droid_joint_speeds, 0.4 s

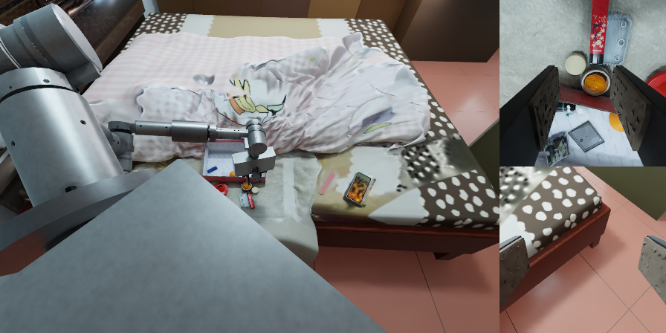R joints 113 -101 -66 -78 10 51 -5, 729 -409 272, 74 -1 -68, -1 -100 0, 78. L joints 72 85 -59 -82 -31 79 82, 474 391 118, 2 1 -100, -83 56 -1, 36. Torso joints 199. Base. Head 42 53. Camera 68 41 914, 45 41 -80, 67 -74 0

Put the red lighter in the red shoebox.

[0.00, 0.00, 0.00, 0.00, 0.00, 0.00, 0.00, 0.00, 0.09, 0.12, 0.13, 0.17, 0.09, -0.19, 0.00, 0.54, 0.000, 0.000, 0.000, 0.000, 0.00, 0.00]
